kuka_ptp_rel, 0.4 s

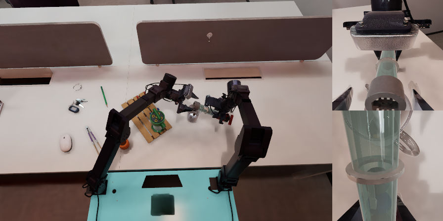R joints -7 97 80 -67 -19 -80, 335 -289 100, 9 31 -95, 96 -28 0, 35. L joints -39 139 124 -27 58 42, 371 -181 148, -24 -91 -33, -96 27 -3, 70. Camera -112 -27 968, 48 0 -88, -3 -100 -1

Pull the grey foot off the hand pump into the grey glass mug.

R: PTP_REL {A1 -0.09, A2 0.13, A3 0.28, A4 -0.18, A5 -0.01, A6 -0.09}
R: GRIP(0.0)
L: PTP_REL {A1 -0.03, A2 0.03, A3 -0.30, A4 0.43, A5 0.08, A6 -0.24}
L: GRIP(69.6)
